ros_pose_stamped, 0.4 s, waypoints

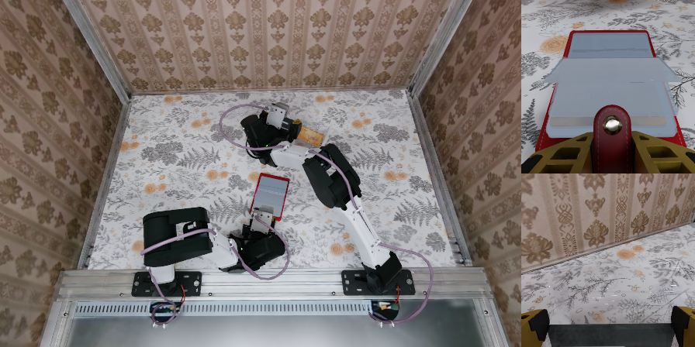R 532 -59 100, 84 -51 -20, -51 -86 3, 84. L 199 18 18, 88 -20 -42, -24 -97 -3, 21. Camera -166 -1 954, 49 3 -87, 0 -100 -3
right_pose: {position: {x: 0.5324, y: -0.0588, z: 0.1001}, orientation: {x: 0.749, y: -0.197, z: 0.606, w: 0.178}}
right_gripper: {position: 0.0840}
left_pose: {position: {x: 0.1992, y: 0.0178, z: 0.0182}, orientation: {x: 0.835, y: -0.111, z: 0.536, w: 0.050}}
left_gripper: {position: 0.0207}

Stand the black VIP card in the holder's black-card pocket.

right_pose: {position: {x: 0.5309, y: -0.0583, z: 0.0942}, orientation: {x: 0.747, y: -0.199, z: 0.609, w: 0.176}}
right_gripper: {position: 0.0779}
left_pose: {position: {x: 0.1991, y: 0.0179, z: 0.0183}, orientation: {x: 0.835, y: -0.112, z: 0.537, w: 0.049}}
left_gripper: {position: 0.0000}
